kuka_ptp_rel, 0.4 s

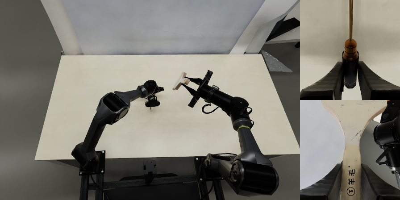R joints -11 67 -39 91 57 39, 300 -137 320, 61 75 -24, -74 44 -51, 23. L joints -43 132 -91 28 43 111, 417 26 16, 39 8 -92, -18 98 1, 19. Camera -119 13 953, 46 0 -89, 4 -100 2

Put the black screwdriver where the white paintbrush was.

R: PTP_REL {A1 -0.01, A2 -0.14, A3 0.03, A4 0.09, A5 0.02, A6 -0.14}
R: GRIP(0.0)
L: PTP_REL {A1 0.16, A2 -0.15, A3 0.07, A4 -0.16, A5 -0.44, A6 0.22}
L: GRIP(31.8)
